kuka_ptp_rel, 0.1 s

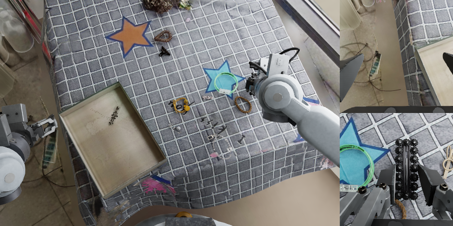R joints -24 45 -28 102 107 -29 68, 539 -214 44, 49 -7 -87, -14 -99 0, 29. L joints 8 10 57 -132 -103 7 -43, 378 415 133, 63 14 -77, 23 -97 0, 98. Camera 107 43 966, 34 1 -94, 3 -100 0

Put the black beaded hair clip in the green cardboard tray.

R: PTP_REL {A1 0.16, A2 -0.04, A3 -0.01, A4 0.10, A5 0.16, A6 -0.04, A7 0.08}
R: GRIP(0.0)
L: GRIP(98.1)
